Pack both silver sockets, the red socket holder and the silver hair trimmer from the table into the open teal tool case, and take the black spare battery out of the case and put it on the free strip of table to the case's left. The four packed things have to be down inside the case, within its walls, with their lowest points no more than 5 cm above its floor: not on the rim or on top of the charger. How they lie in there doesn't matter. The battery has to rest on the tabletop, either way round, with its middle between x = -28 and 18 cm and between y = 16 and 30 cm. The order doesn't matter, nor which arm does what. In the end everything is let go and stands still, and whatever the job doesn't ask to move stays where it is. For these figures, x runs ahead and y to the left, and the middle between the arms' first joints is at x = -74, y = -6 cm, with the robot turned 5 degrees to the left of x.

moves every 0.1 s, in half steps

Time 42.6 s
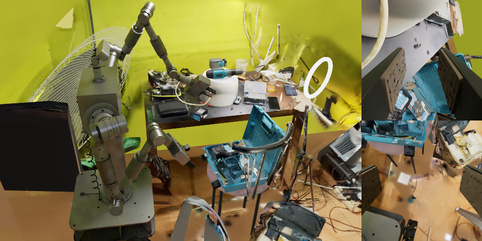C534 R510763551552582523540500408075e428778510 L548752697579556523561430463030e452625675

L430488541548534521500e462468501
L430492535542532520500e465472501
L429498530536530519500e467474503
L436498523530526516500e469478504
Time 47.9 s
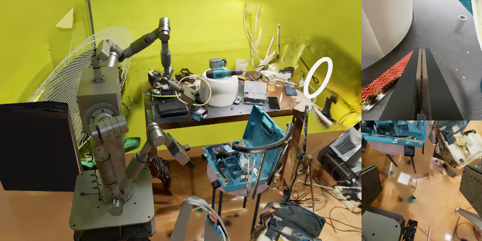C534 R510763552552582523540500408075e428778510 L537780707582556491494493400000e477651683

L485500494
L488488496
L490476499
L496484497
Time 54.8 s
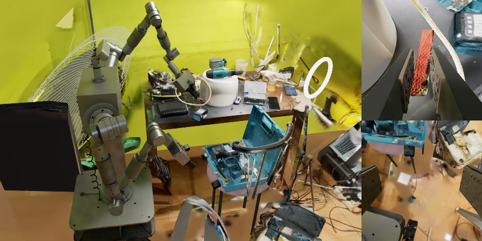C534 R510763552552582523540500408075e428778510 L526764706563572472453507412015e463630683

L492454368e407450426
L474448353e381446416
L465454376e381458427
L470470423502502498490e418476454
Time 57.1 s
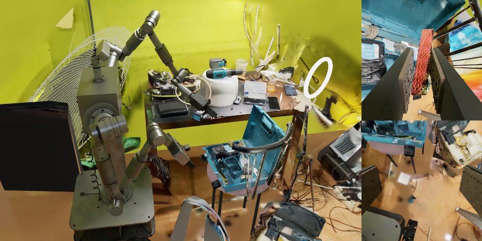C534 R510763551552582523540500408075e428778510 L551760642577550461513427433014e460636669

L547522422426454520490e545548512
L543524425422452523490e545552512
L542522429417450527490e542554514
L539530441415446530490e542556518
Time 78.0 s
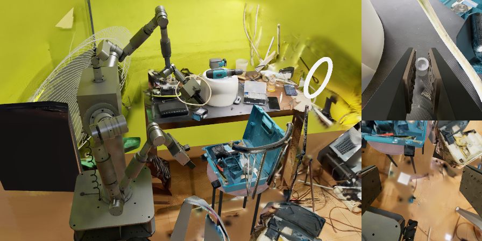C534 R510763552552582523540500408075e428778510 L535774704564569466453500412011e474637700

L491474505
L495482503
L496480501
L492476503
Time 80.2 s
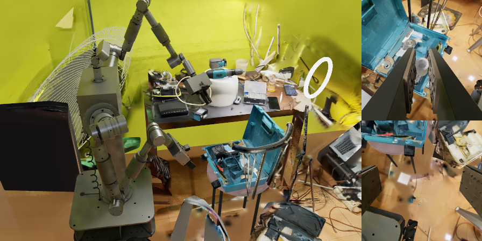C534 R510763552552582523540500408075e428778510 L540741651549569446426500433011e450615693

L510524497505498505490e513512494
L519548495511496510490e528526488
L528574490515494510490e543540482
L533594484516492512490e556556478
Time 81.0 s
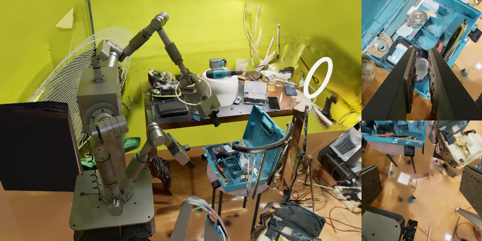C534 R510763552552582523540500408075e428778510 L554777641544585470438504421011e470640685

L529628437505474505490e563620483
L522626432501470506490e555628484
L513622425495460505490e554638504
L512612427494458501490e547646513
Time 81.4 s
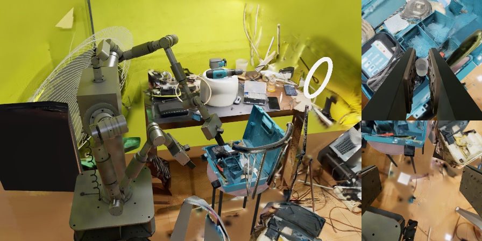C534 R510763552552582523540500408075e428778510 L560801627548586481460502408011e480665681

L510592447492456501490e526634500
L497588465490452503490e513626496
L493578477488452502490e505616497
L491566491490454501490e496602497
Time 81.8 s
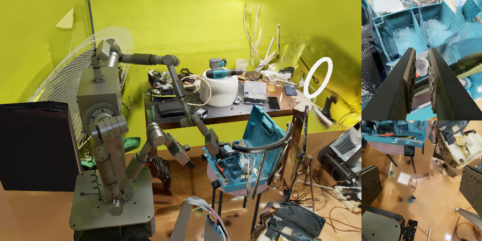C534 R510763552552582523540500408075e428778510 L561816619553584492495494400011e483690681

L492556503490458501490e492588501
L493544509492464501490e490568501
L490536513495474503490e492552501
L494520511498484502490e494530501
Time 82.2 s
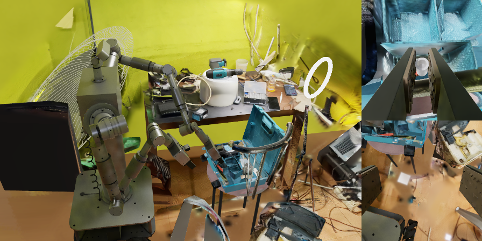C534 R510763552552582523540500408075e428778510 L560824620554584501519489402011e482704681

L495508503e498510500
hold
hold
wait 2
L502512500
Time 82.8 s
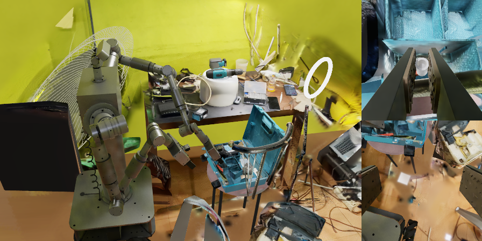C534 R510763551552582523540500408075e428778510 L560825620554584502521489403011e481705681

L502526500
L498520500
L500518500
L506524501
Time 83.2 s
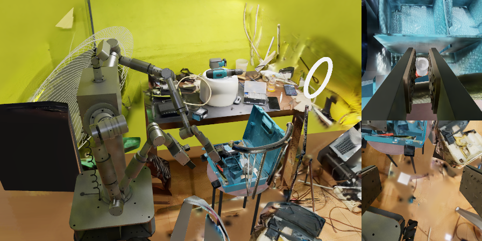C534 R510763552552582523540500408075e428778510 L561829620554584502521489403011e480709679

L504518501
L498508500500500500514
L500502500500500500511
hold
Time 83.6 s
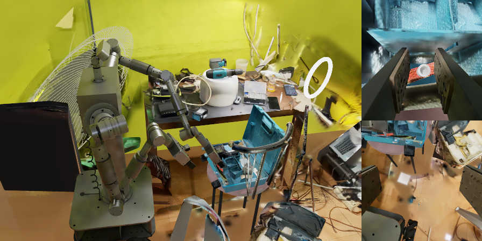C534 R510763552552582523540500408075e428778510 L561831621554584502521489403022e479712679

hold
hold
hold
L494488499
L490478499
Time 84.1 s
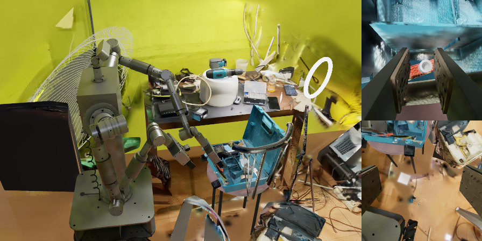C534 R510763552552582523540500408075e428778510 L559831621553585502521489403022e480710679

L492482501
L494480499
L492476501
L492482499
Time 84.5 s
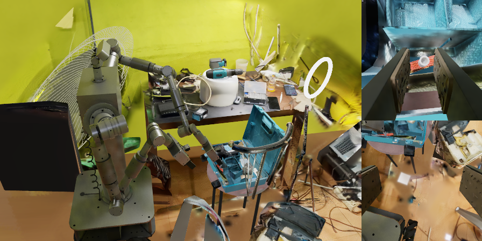C534 R510763552552582523540500408075e428778510 L558826621553585502521489403022e482705681

L496480499
L492476501
L494480501
L494480499
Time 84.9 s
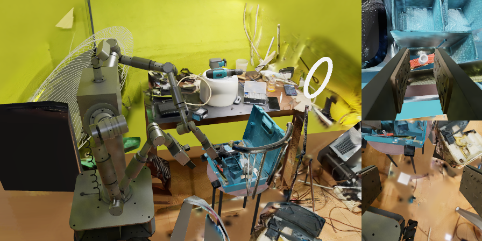C534 R510763552552582523540500408075e428778510 L556822621553585502521489403022e483701682

L492476499
L494480499
L494480501500500500510
L490476501500500500510
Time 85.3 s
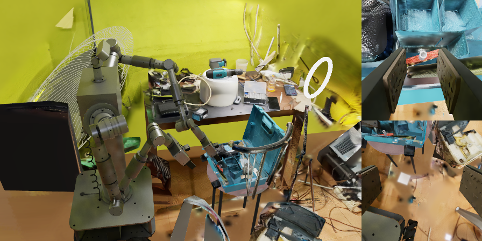C534 R510763552552582523540500408075e428778510 L554818621553585502521489403030e484697683

L494480499
L500492500
hold
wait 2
L513486510500496498500e503498508
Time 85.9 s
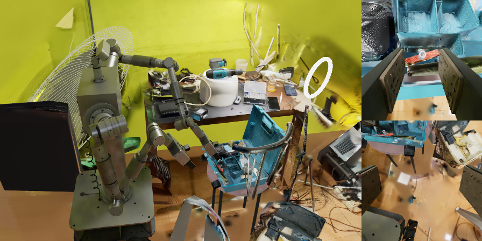C534 R510763552552582523540500408075e428778510 L554815621554584502521489403031e485694685

L549454537501486496500e510496530
L587416581503470494500e516496555
L608390634503456496500e519496577
L604378678504448501500e517494593
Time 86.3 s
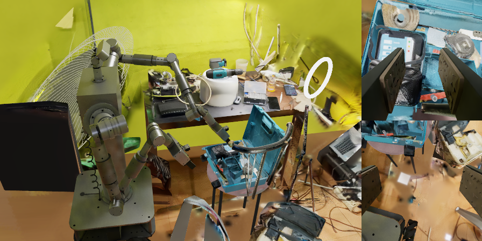C534 R510763552552582523540500408075e428778510 L572795642554582517544490411031e487693697

L587380716505442507500e512496599
L557394728502442512500e508498600
L521418709500450516500e501498591
L500440674500460514500e498498572
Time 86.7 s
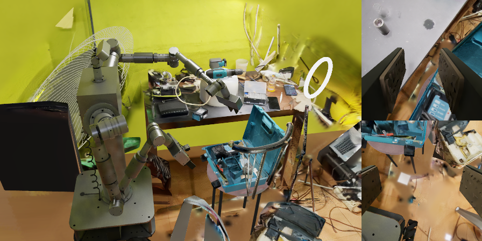C534 R510763552552582523540500408075e428778510 L583774687535586538575498434031e489692716

L495466606501476510500e498500544
L498488540499492504500e498500514
L499498506
hold
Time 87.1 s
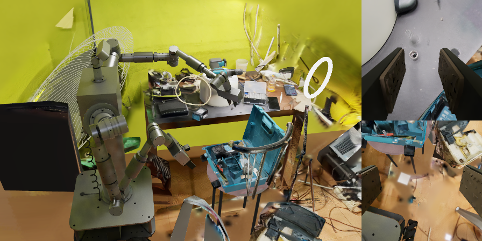C534 R510763552552582523540500408075e428778510 L582771696530587540580500440031e489692721

hold
hold
L497508506
L496516514
L496520516
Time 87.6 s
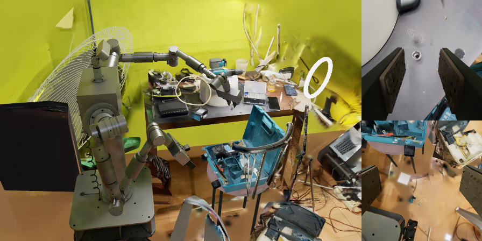C534 R510763552552582523540500408075e428778510 L581773698530587539580500440031e488693722

L498520514
L501522510
L501524508
L501524506
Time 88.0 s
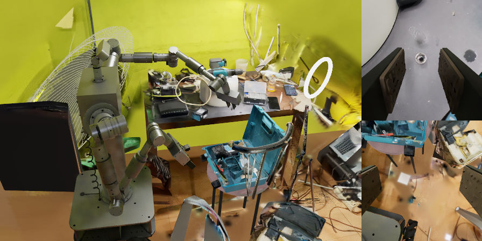C534 R510763552552582523540500408075e428778510 L581778699530587539580500440031e488695724

L503522505
L504514503500500500475
L500504500500500500475
L500500500500500500492
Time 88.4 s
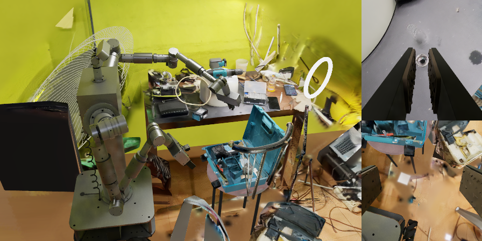C534 R510763552552582523540500408075e428778510 L582781700530587539580500440011e488697723

hold
hold
hold
L500488500
L500474500
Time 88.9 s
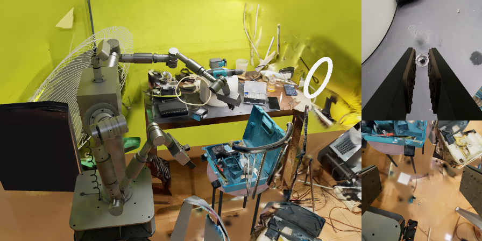C534 R510763552552582523540500408075e428778510 L582780700529587539580500440011e488696723

L500470500
L500482500
L504484503
L505476505
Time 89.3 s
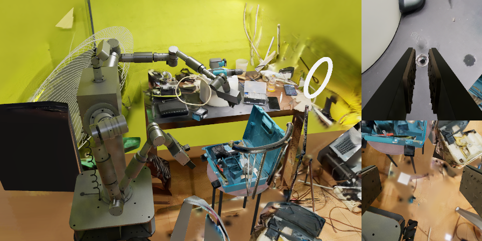C534 R510763552552582523540500408075e428778510 L582775701529587539580500440011e488694724

L507472505
L505482505
L503482505
L505476507
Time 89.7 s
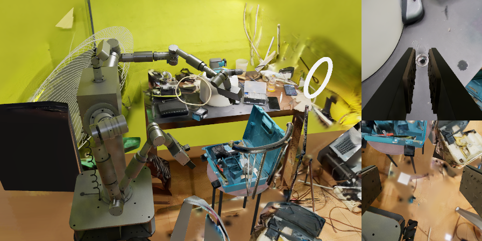C534 R510763552552582523540500408075e428778510 L583771702529587539580500440011e488692725

L507474507
L505482505
L502494500
hold
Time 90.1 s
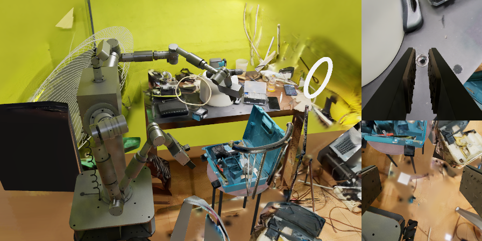C534 R510763552552582523540500408075e428778510 L584768703530587539580500440011e488691725

hold
hold
L504506486500502498490e501502492
L515526450501512492490e504508474
L522552400502524486490e504514456
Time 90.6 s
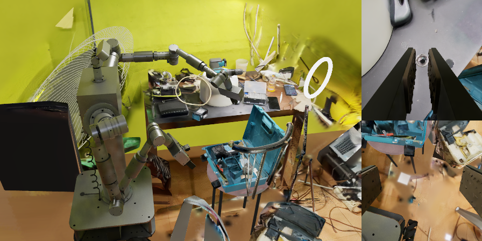C534 R510763552552582523540500408075e428778510 L586771695535586538576497435011e488692721

L519576353501534482490e503522438
L504594317497542479490e500526425
L479612293492550483490e495530419
L448624281491554491490e490532412
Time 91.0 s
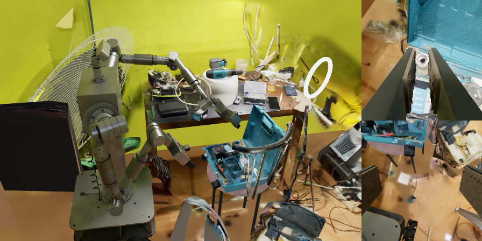C534 R510763552552582523540500408075e428778510 L585793655556580519550485415011e488697706

L421628291490554497490e486532413
L397622314488550500490e482530425
L390610347489544505490e483526437
L404586392493534507490e485520451
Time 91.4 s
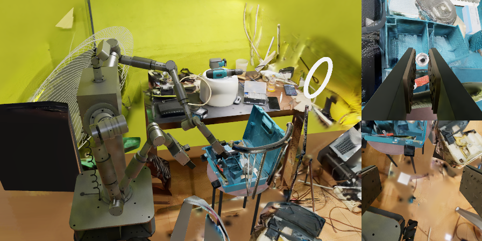C534 R510763552552582523540500408075e428778510 L563818618557582492518478404011e485703691

L440552439495520505490e490512470
L479518479500508502490e495504489
L496502497
hold
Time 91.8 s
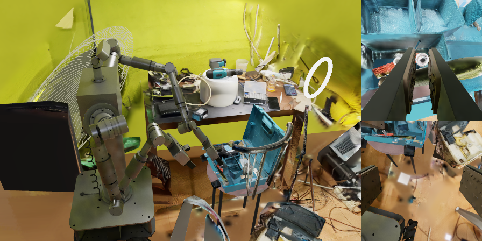C534 R510763552552582523540500408075e428778510 L559822614555582488512477403011e484705687

hold
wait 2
L505510497
L509522495
L507518497
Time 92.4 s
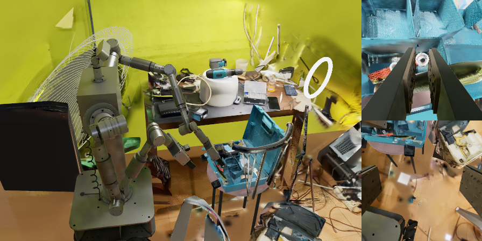C534 R510763552552582523540500408075e428778510 L560824613556582488512477403011e483707686

L505520497
L507524495
L505520497
L503520496
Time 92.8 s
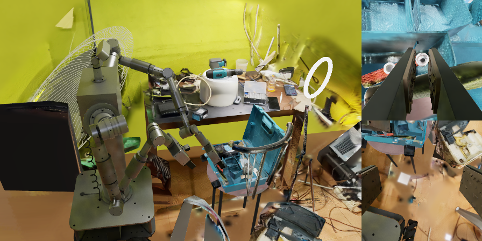C534 R510763552552582523540500408075e428778510 L562828612556582488512477403011e481711684

L507524497
L504520499
L500510498500500500514
L500502500500500500509
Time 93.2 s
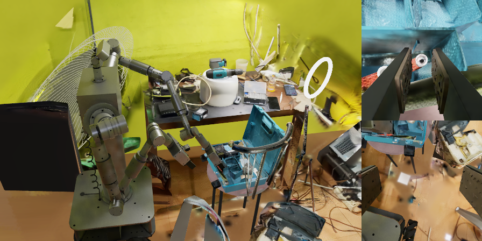C534 R510763552552582523540500408075e428778510 L562831612556582488513477403020e479715682

hold
hold
hold
hold
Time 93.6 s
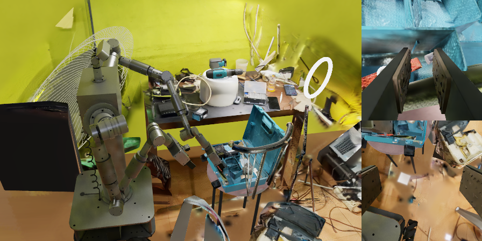C534 R510763552552582523540500408075e428778510 L562831612556582488513477403020e480714682

hold
L496488499
L492478501
L496484501
L500480502
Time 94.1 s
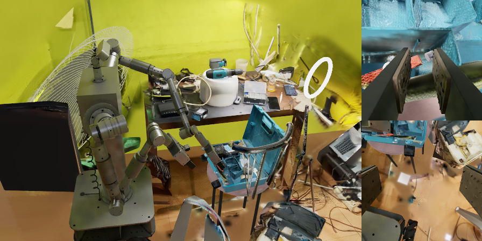C534 R510763552552582523540500408075e428778510 L561829612556582488512478403020e481711684

L494476501
L498482500
L498482502500500500513
L493476503500498500513
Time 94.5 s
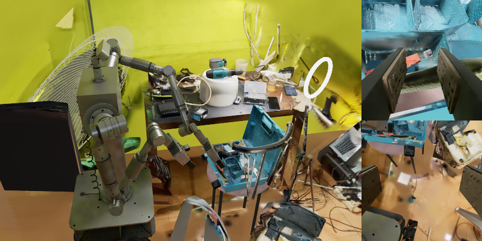C534 R510763552552582523540500408075e428778510 L560825613555582488513478403031e483707685

L496482501
L498480500498500500514
L494474501500500500514
L496482501
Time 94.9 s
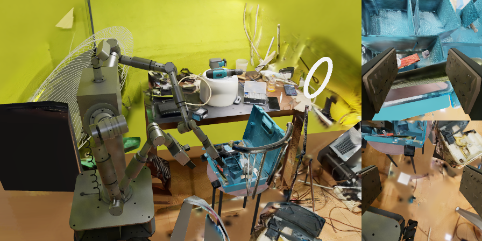C534 R510763552552582523540500408075e428778510 L559820613556582488513478403046e484703687

L498482500
L494476501
L496482501
L498482502
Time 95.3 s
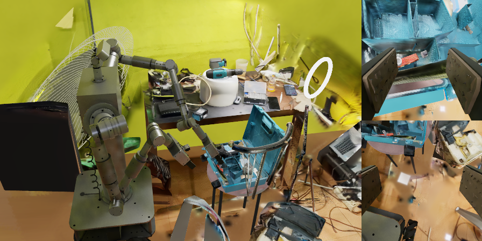C534 R510763552552582523540500408075e428778510 L557816613555582488513478403046e485700689

L494476501
L496482499
L498482502
L494476501
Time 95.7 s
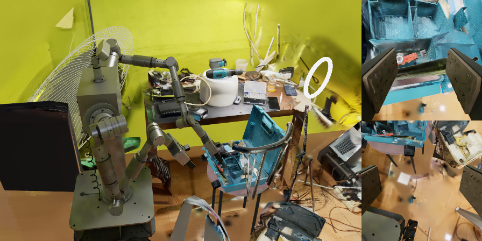C534 R510763552552582523540500408075e428778510 L556812613555582488513478403046e486696690

L498480500
L500492500
hold
hold
